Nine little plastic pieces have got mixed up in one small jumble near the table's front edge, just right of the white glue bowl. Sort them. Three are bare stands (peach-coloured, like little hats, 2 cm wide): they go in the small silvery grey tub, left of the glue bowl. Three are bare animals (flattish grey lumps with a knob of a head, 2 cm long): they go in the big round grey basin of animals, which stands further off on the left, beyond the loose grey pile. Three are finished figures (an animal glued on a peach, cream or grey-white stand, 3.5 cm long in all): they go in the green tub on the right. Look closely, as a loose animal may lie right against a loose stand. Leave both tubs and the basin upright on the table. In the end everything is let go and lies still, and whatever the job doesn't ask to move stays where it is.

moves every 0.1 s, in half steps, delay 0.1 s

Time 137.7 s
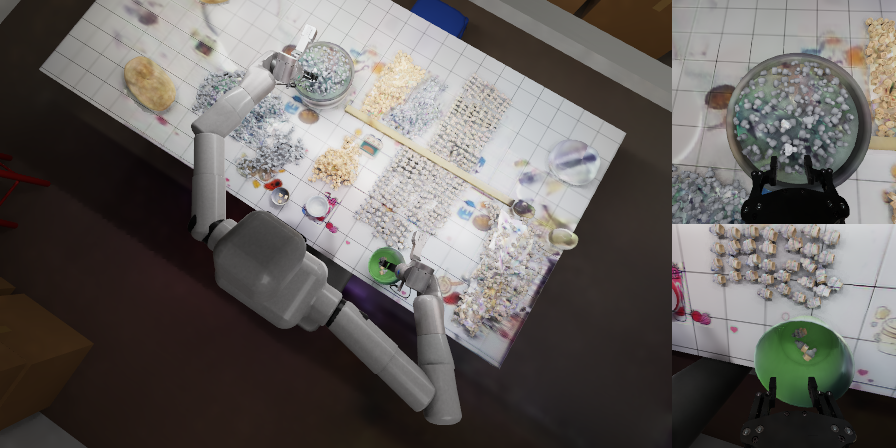C582 R544791244481597513586523455041e558696163 L469783435522584549589503455036e405714343

hold
hold
hold
hold
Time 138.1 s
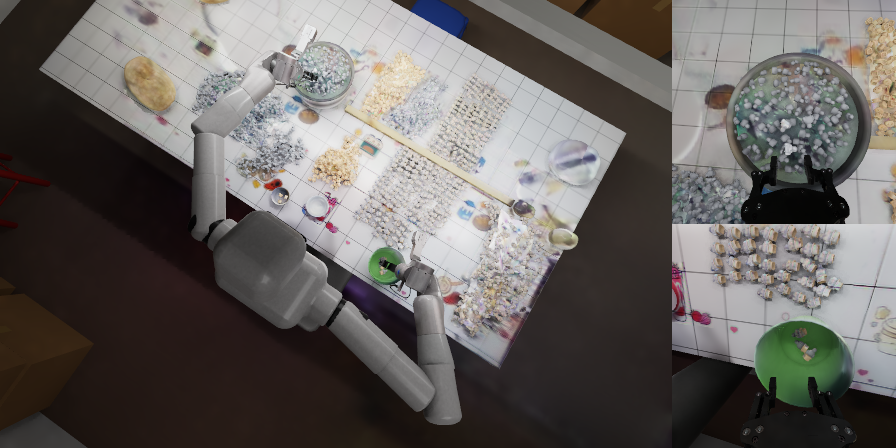C582 R544791244481597513586523455041e558696163 L469783435522584549589503455036e405714343

hold
hold
hold
hold
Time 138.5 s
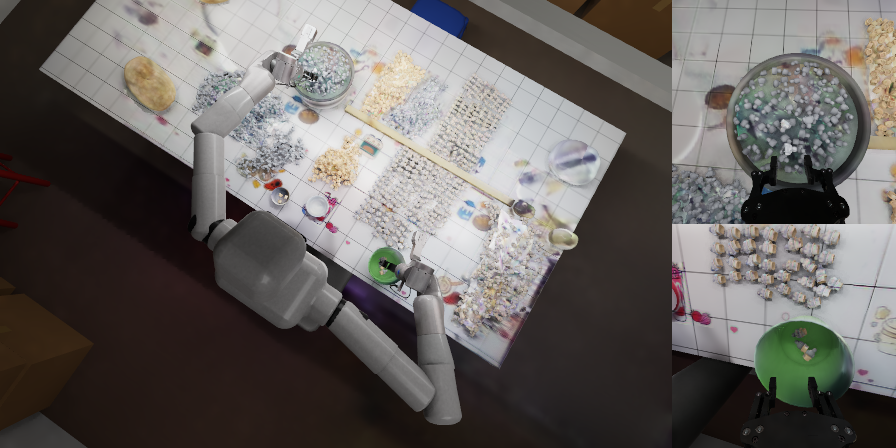C582 R544791244481597513586523455041e558696163 L469782435522584549589503455036e405714343

hold
hold
hold
hold
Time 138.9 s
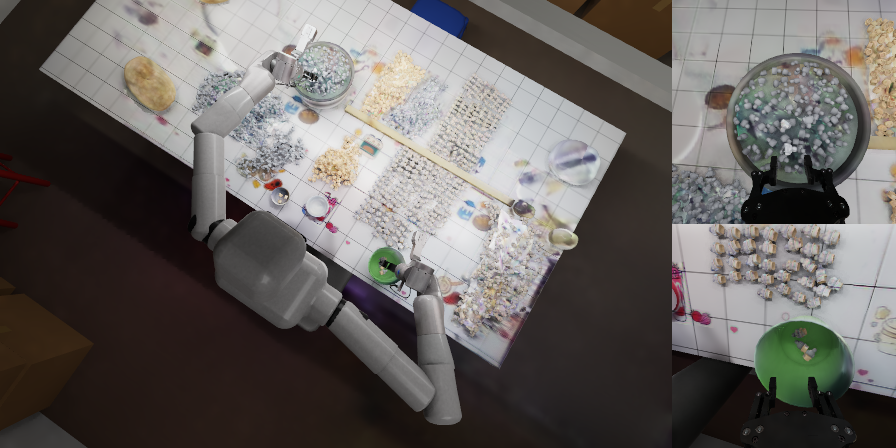C582 R544791244481597513586523455041e558696163 L469782435522584549589503455036e405714343

done
